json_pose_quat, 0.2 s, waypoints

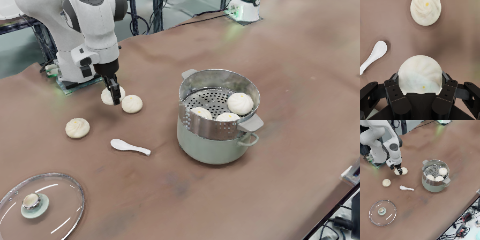R 339 8 130, -3 0 -100, -99 15 3, 65. Camera 1017 -219 718, -55 42 -72, 59 80 1
{"arm": {"position": [0.339, 0.008, 0.130], "rotation": [0.008, 0.654, -0.757, -0.010], "gripper": 0.065}}

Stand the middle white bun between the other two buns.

{"arm": {"position": [0.315, -0.014, 0.099], "rotation": [-0.002, 0.619, -0.786, 0.005], "gripper": 0.030}}
